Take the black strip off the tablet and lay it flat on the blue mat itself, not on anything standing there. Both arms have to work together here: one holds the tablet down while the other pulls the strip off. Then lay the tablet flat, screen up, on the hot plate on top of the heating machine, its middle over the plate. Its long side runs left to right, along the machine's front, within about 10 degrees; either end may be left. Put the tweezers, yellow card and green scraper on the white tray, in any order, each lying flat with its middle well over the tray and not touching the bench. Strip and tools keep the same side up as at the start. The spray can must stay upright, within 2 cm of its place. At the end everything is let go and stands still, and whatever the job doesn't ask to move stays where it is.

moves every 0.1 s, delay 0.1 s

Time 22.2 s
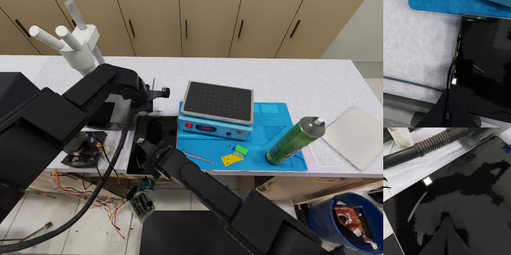C560 R463645303447575540560499580000e555608244 L459638348516598513512511401002e410572282

R502510473497498498500
R503510477497499498500 L503499491499501499499
R503510479497499498500e507501494 L506498481
R503497481497499499500e508501497 L510497469499502499499
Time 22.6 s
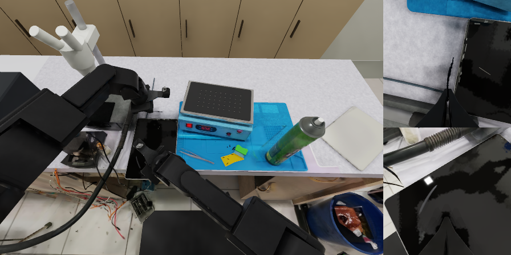C560 R463645299448575541560499580000e557609241 L460638345517598512512510401002e409574280

R503484485498498499500 L515496461499503497499
R510468485500503501500 L522495460501503497499
R515453481501507503500 L526495460501503497499
R526458467503511505514 L537497467502504496499
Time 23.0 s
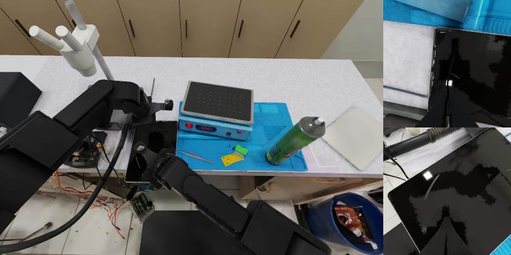C560 R468638293453579540563499578000e561609236 L467637329520598510511508401002e406579271

R538470462504515506506 L543499476503503496499
R548485457501515505508 L548501483503502497499
R551488462501514504500 L557501484502503498499
R554488473502514504516 L557500483502502500499
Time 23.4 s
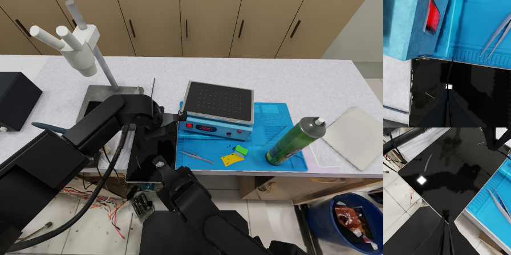C560 R486633280460576552578498563008e572608216 L481637322523597513511510401002e412586267

R557490477502515504513 L555500482
R559494478502514502520 L554500479500501501499
R558496478502514502514 L552499480500500503499
R558496480502514502520 L553501480500501502499e535509510
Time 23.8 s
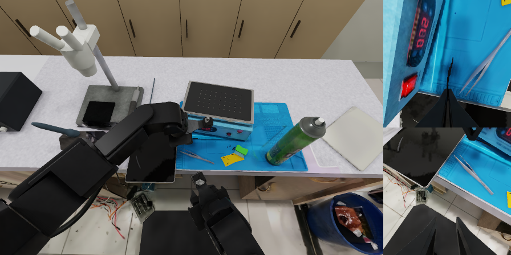C560 R509633272470573562589498546033e587601199 L499637316518597514514511402002e424592267

R558497479501513502514 L552503480500501502499e534506511
R551496481501511502517 L533512487500502503499
R546496483501510501510 L522516496
R533495487501508501511 L506521500
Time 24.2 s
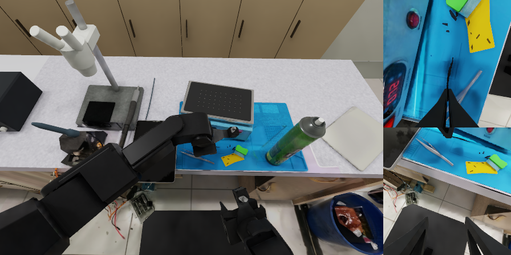C560 R530634265479571567595499531054e599591187 L514639310519597513513511401002e433595269

R526495489500507501506 L501520500500500503499
R513494495500504502500 L500516499e501496507
R504494498 L501514497e501496508
R499493500 L500509498499502502499
